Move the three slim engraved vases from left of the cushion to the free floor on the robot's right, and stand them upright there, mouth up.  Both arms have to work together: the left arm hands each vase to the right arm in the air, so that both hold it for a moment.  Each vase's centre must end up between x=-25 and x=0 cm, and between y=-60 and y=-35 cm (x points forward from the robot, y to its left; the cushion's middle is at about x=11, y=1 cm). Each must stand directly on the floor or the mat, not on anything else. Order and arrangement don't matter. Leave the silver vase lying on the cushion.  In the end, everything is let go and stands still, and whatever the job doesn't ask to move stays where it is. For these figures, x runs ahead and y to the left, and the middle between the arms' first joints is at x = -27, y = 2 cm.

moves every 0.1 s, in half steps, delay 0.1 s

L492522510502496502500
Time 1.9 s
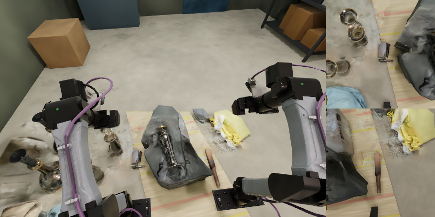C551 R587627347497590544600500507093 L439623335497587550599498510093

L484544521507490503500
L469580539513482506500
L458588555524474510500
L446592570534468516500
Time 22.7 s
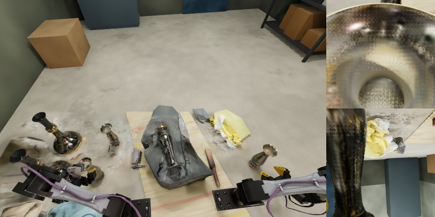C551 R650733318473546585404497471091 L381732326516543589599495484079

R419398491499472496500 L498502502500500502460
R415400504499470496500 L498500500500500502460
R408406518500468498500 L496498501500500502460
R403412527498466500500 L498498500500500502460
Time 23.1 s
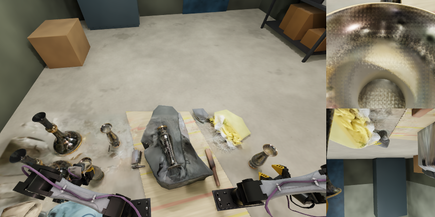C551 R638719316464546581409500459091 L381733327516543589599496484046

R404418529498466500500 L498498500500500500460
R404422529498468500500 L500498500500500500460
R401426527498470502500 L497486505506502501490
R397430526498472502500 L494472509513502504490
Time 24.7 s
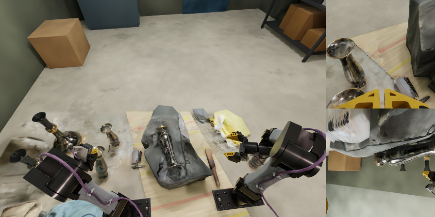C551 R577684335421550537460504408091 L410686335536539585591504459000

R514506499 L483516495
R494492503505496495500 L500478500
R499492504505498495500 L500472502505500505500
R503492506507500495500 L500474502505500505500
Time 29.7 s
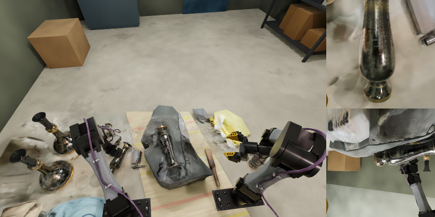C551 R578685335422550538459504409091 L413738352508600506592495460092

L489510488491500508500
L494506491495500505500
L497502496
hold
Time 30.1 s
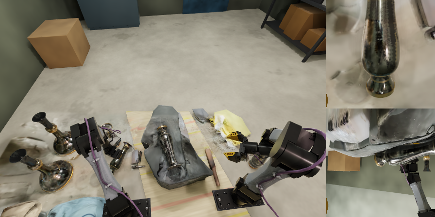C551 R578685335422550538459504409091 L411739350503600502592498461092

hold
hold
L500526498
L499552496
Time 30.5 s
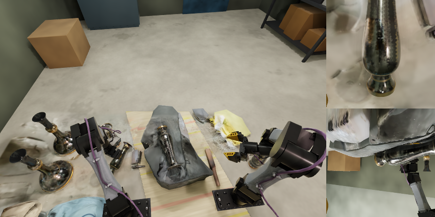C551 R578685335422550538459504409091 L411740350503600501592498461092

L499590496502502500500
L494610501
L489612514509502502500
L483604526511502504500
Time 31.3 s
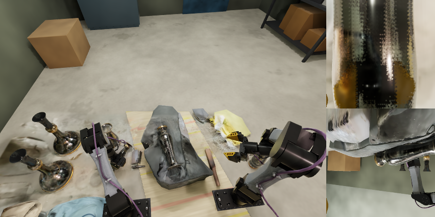C551 R578685335422550538459504409091 L412768347504600497592495461092

L492524514509502502500
L491510518509502502500
L491502518509502502500
L493500516509502502500
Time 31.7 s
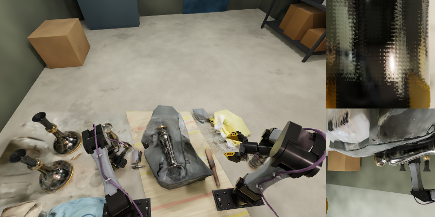C551 R578685335422550538459504409091 L412773347504600497592496461092

L494500513508502500500
L494502511506502501500
L497502507506502501460
L499502504504502499460
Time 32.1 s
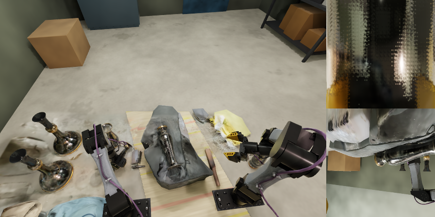C551 R578685335422550538459504409091 L411773348503600499592497460085

L500502502504502499460
L500500502502502500460
L502500500502502498460
hold
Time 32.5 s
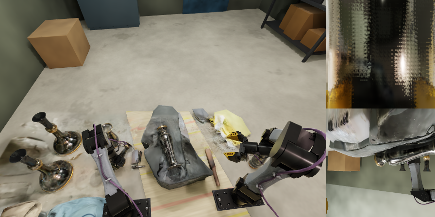C551 R578685335422550538459504409091 L411773348503600500592497460077

hold
L504502501
L504502501
L504500501
L504500501
L504500501
L504500501
L504500501
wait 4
R497494507500498500500 L500494508504502499490
R495488515500494500500 L495488515506502501490
R487476527498488502500 L495454525510500500490
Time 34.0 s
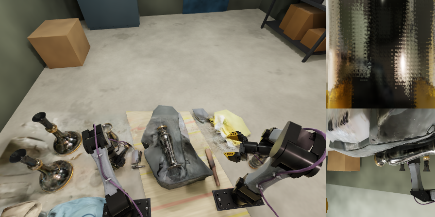C551 R578684336422550537460505409091 L411773348503600500591497459077

R480468532496486503500 L494420534512500500490
R466460533491482508500 L509368545522500490490
R455456531486480511500 L516320562533500483490
R448452528484480511500 L529284586548500474490
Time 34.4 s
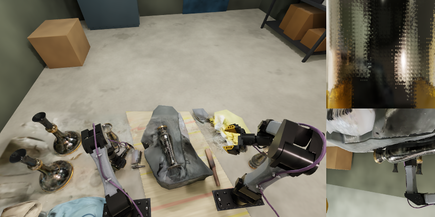C551 R576679343420552531470511405091 L415768346507600502591494458077

R444452527482480514500 L543276598559500468490
R441452520480482514500 L561290586562502462490
R438452518480482514500 L578306566561502456490
R435450513480482514500 L585314559560504454490
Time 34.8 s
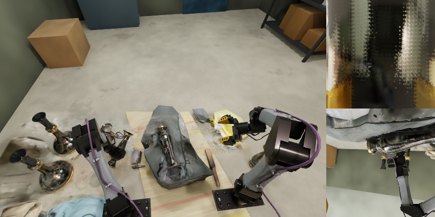C551 R569672349417552521482511402091 L420743355518596522589494456077

R435448511480482514500 L585308561564504453490
R432450507480484514500 L582296568569506454490
R432450505480484512500 L583284571573508455490
R431452499480484512500 L590278566573512457490
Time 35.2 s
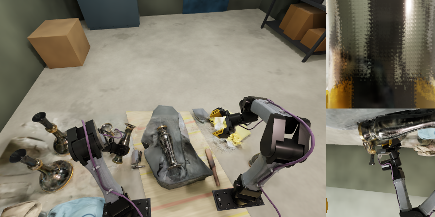C551 R559663353415552510495510401091 L433724356538583540586484452077

R431452499480484510500 L596278555571514456490
R433454493480484510500 L598280542569518456490
R435456490480486510500 L598280534567522456490
R440460487480488510500 L598280524567526456490
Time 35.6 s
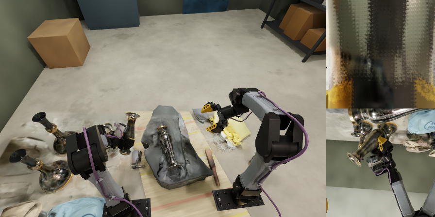C551 R547654354414551498508509401091 L448698360554560559581483443077

R444464486479488508500 L603278515565530459490
R453472487479490508500 L609282505563536459490
R461478487479492508500 L615286496562542462490
R471484487481496506500 L628306487558548464490
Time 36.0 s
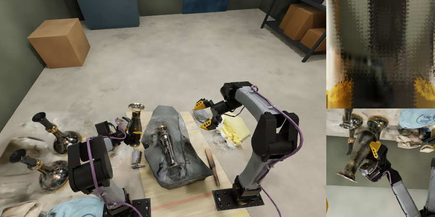C551 R539648353414550490516508402091 L460680361567539563573483434078

R478488490481498506500 L640326477555554469490
R485494495483500505500 L652360464548558472490
R491498496485502505500 L659386457544560477490
R494502499485502505500 L660418453539556480490
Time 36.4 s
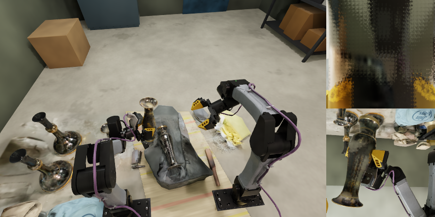C551 R535645352415550486519505402091 L485663357587515547549485414078

R496504499487502507500 L656446455533552483490
R496504499487502507500 L646462464526538485490
R494504499487502507500 L636460476526528487490
R496504499489502504500 L604448498526512487490
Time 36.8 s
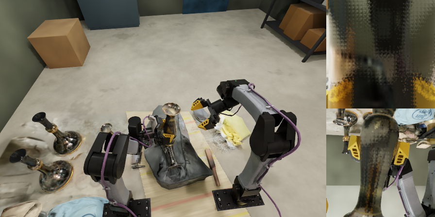C551 R535646352414549485519504402091 L512665348598508519520485403078

R498502498493500503500 L578438522526498489490
L540426539528490488490
L517422544528486488490
L506424542528486486490
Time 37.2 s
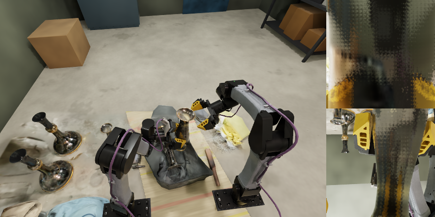C551 R535646352413547484518499402091 L524667344599508510512485402078

L505428536526488487490
L503428534526490487490
L503428534524490489490
L503434528522492490490
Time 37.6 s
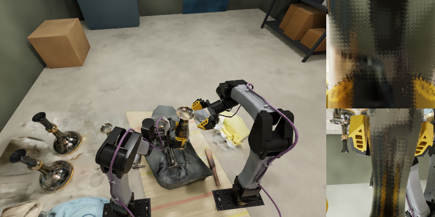C551 R535646352413547484518499402091 L524666346599507512513487402078

L501446518519494492490
L499460506515496493490
L498470500511498496490
L500476500509498496490
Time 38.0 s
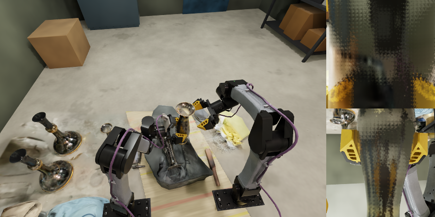C551 R535646352413547484518499402091 L525661349599503516516492402078

L500484498506500499490
L500496500
hold
L500506500
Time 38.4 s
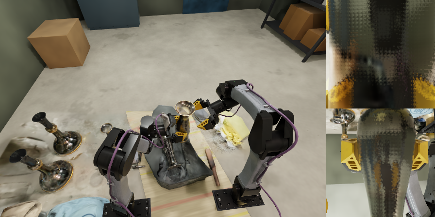C551 R535646352413547484518500402091 L525657349599501516516496401078

L500506500
L500506500
L500506500
L500506500
L500506500
L500506500
L500504500
hold
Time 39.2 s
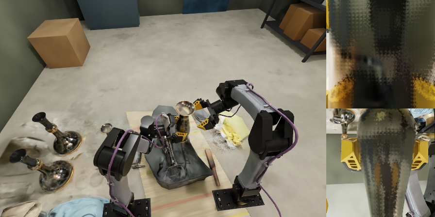C551 R535646352413547484518500402091 L525658349599501516516495401078

hold
hold
hold
hold
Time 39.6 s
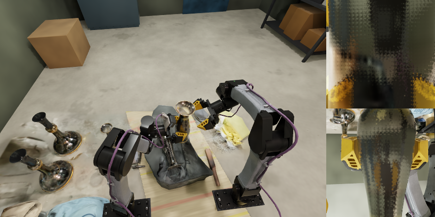C551 R535646352413547484518500402091 L525658349599501516516495401078

R475500495
R451498489
R428498484
R421496481
R436486486504508501500
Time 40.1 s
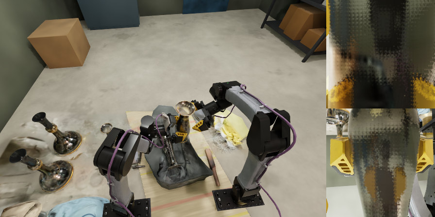C551 R527647349414547479522497402091 L525658349599501516516495401078

R450482495507510503500
R472484503507510503500
R487488507507508503500
R497490505507506503496
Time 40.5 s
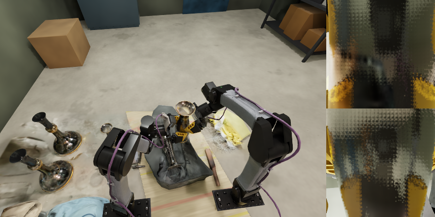C551 R519646348414547481520496402091 L525658349599501516516495401078

R498490500507504503500
R500492498507504503500
R500492498507504503500
R500490498507502503500
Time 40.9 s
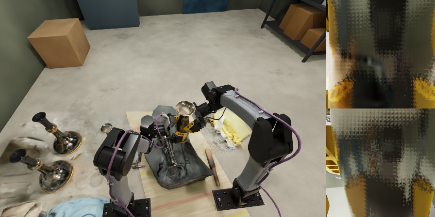C551 R519647348414547482519496402089 L525658349599501516516495401078

R498490500506502501500
R498496500504500501491
R500500500502500500491
R500502498500498500495
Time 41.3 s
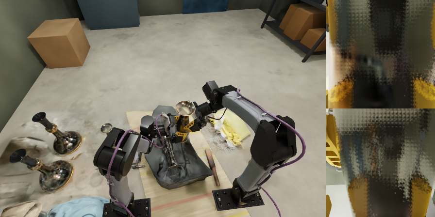C551 R519645348413547484517500402084 L525658349599501516516495401078

hold
hold
hold
R500502498500498500460
R500502498500500500460
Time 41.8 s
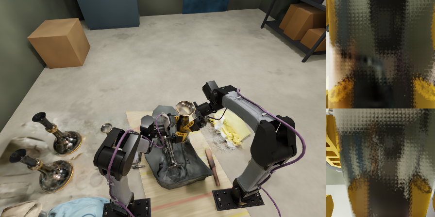C551 R519645348413547484517500402082 L525658349599501516516495401078

R500502498500500500460
R500502502500500500460
R500502502500500500460
R500502502500500500460
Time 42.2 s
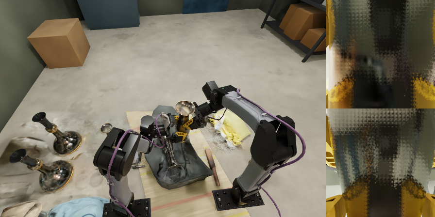C551 R519645348413547484518499402058 L525658349599501517517495402078

R498494500500500502490 L502506498498500500490
R496488499501498506490 L501512496496500501490
R494480499503498507490 L501518496494500501490
R493472497504498511490 L499524494490500502490
R491460496505496517490 L498534492489500504516
R489448494506496521490 L498542490485500505516
R515452503506498519490 L470542492485500505515
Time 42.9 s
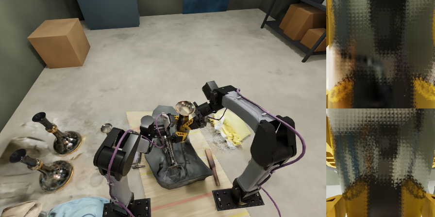C551 R519645348413547484518499402058 L525658349599501517517496402085

R541456510506502519490 L439544491481498506500
R587466520503510518490 L391550495478492504500
R626474531501520516490 L360554491476488505500
R644490527499530515490 L347562491474480503500
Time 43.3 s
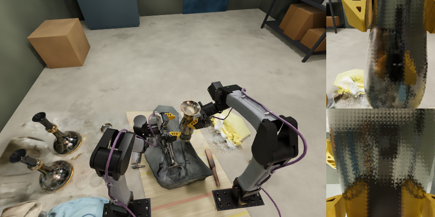C551 R525645349413547486516501401058 L517657352598500521521497402092

R642506519495536515490 L350566492474474503500
R633530505493540516490 L355576498470468502500
R627550494489542514490 L358584505467462500500
R620564491491544516490 L361594511461456499500
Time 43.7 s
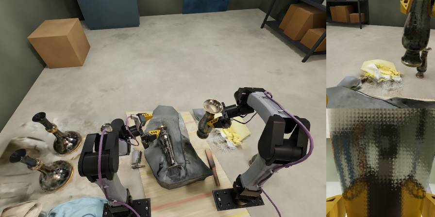C551 R553652354412546507492500400058 L486660357591502542542498409092

R616570498497544515490 L363606510457454498500
R612584501502546512490 L363620510455452497500
R611596503504546511490 L360628515452450495500
R608604501506546509490 L359632521452450495500
